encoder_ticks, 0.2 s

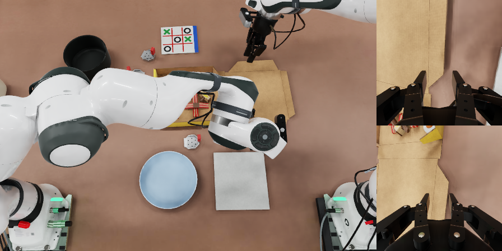R joints -1 50 28 -85 3 115 -76, 560 -210 55, -39 26 -88, 92 15 -36, 40. L joints -60 50 -21 -84 53 133 -23, 259 -189 57, 40 -9 -91, -92 -8 -40, 40. Camera -108 16 1032, 36 1 -93, 0 -100 -1
2039,2611,2364,1076,2080,3352,1185,40,1364,2619,1810,1091,2656,3559,1790,40

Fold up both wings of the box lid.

2029,2665,2383,1135,2100,3320,1151,40,1342,2643,1831,1124,2680,3557,1761,40
